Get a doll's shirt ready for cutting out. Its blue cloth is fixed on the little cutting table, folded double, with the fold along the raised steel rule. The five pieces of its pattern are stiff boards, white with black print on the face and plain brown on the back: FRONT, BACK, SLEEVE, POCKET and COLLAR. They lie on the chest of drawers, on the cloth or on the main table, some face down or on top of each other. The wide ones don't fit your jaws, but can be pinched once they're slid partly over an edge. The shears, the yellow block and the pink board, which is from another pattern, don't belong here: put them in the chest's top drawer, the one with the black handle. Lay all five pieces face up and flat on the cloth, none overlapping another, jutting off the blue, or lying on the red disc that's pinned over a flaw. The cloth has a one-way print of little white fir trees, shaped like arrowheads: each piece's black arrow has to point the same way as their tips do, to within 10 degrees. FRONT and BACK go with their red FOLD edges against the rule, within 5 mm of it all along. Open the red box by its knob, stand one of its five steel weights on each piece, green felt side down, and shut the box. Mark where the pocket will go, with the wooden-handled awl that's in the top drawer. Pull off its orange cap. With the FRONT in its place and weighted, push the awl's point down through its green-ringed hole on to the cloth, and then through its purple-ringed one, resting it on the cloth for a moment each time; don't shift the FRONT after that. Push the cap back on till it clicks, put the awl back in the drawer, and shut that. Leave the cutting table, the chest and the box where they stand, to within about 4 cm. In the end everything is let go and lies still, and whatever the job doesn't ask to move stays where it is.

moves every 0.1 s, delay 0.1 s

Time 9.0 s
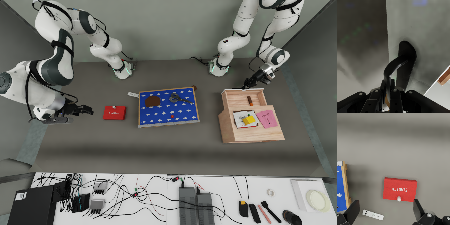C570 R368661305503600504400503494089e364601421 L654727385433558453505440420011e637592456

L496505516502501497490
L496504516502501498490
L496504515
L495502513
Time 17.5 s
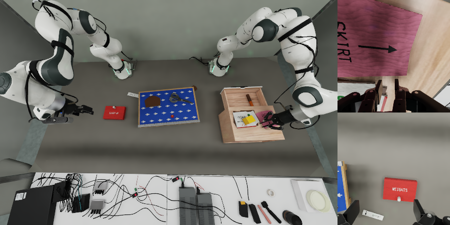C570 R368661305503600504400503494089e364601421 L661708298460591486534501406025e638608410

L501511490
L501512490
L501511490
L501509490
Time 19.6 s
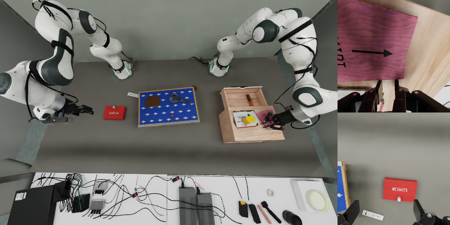C570 R368661305503600504400503494089e364601421 L665710298460590484535499406025e639609410

L519499523
L519498526
L519498528
L515497526
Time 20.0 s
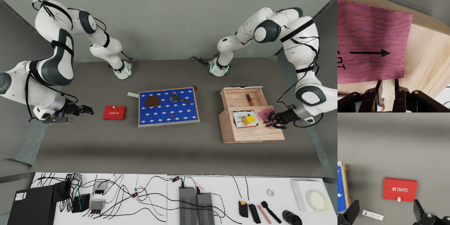C570 R368661305503600504400503494089e364601421 L670710300460590483536498407025e640609410

L513498527503501499500
L511498526503501499500
L510497526503501499500
L509496526503501499500
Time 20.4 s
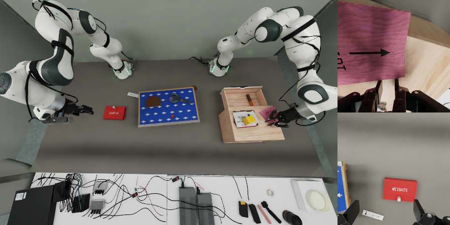C570 R368661305503600504400503494089e364601421 L673710302460590482536498407025e641608411

L510496527503502499500
L510496527503502499500
L509496527503502499500
L507497525503501499500
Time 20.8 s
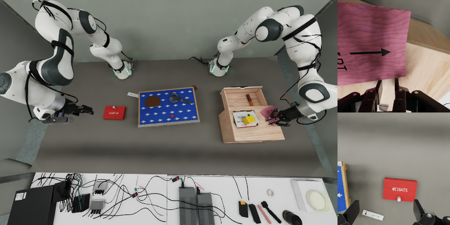C570 R368661305503600504400503494089e364601421 L675710304460590482536497407025e641608412

L505497523504501499500
L503497521504502499500
L502497520504502499500
L502497520504502499500
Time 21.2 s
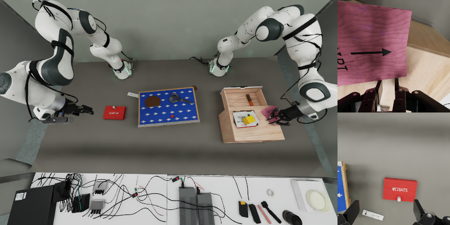C570 R368661305503600504400503494089e364601421 L676710305460590482536497407025e642608412

L502496520504502499500
L500500500500500500500
L500500500
hold
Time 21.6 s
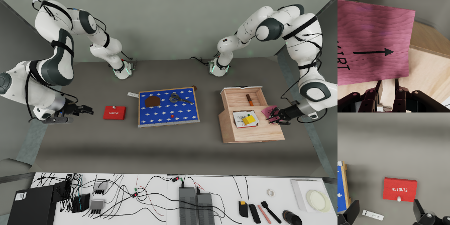C570 R368661305503600504400503494089e364601421 L676710306460590483536498407025e642607413

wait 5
L503491499
L506482500
L521466504493505503500
L534452508487510505500
L544454511478517510507
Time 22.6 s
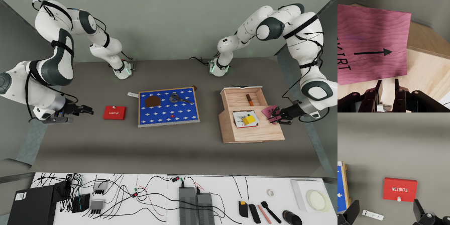C570 R368661305503600504400503494089e364601421 L679707307459589481534495406025e643607414

L548462511471521513507
L546477510466523514509
L542488506463523513500
L537497501461522512511
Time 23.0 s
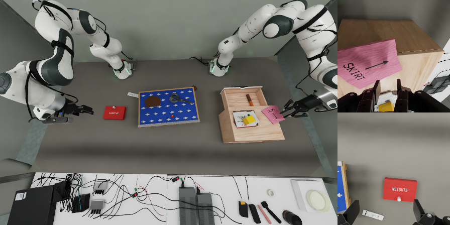C570 R368661305503600504400503494089e364601421 L693696314445577467516470406032e651607418

L533503498460521510509
L529507497459519509510
L527508497458517508500
L523511499456514507500
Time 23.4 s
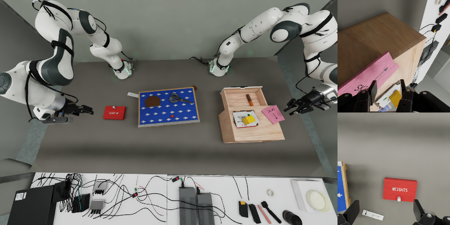C570 R368661305503600504400503494089e364601421 L703698318431554452502435424044e663614419

L520513500455512506500
L515517501455509505500
L513518502455508505500
L510517501460506504500
